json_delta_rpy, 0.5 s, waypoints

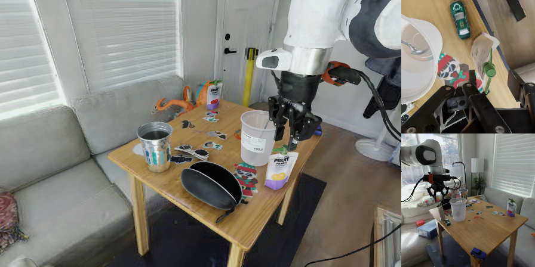R 419 105 145, -1 0 -100, -83 56 1, 44. Camera 338 592 441, 47 -71 -53, -83 -56 1

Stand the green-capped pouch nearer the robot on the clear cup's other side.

{"arm": {"position": {"x": -3.8, "y": -1.0, "z": -28.3}, "rotation": {"roll": 0.4, "pitch": -0.7, "yaw": -0.6}}}
